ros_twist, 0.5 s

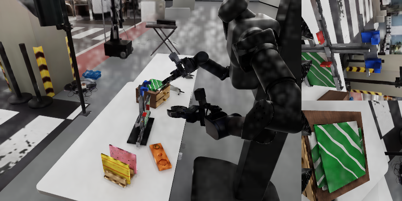R 399 -268 194, 60 -37 -70, -52 -85 0, 50. L 310 147 228, 86 -44 -26, -45 -89 0, 31. Camera 221 1039 797, 19 -85 -50, -98 -21 0

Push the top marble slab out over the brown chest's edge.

right_twist: {linear: {x: 0.186, y: -0.097, z: -0.028}, angular: {x: 0.12, y: 0.28, z: 0.33}}
right_gripper: {position: 0.050}
left_twist: {linear: {x: 0.000, y: 0.000, z: 0.000}, angular: {x: 0.00, y: 0.00, z: 0.00}}
left_gripper: {position: 0.032}
